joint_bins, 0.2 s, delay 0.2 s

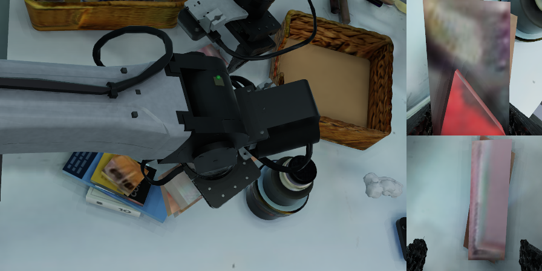R joints 46 138 128 -79 -19 -75, 287 -17 92, -22 25 -94, 85 52 -6, 77. L joints -81 99 79 -52 -8 -21, 87 22 134, 18 -28 -94, -85 -52 -1, 49. Camera -123 198 733, 37 -25 -89, -10 -97 23

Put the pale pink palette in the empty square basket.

130 131 121 138 129 131 207 128 128 128 128 128 128 122
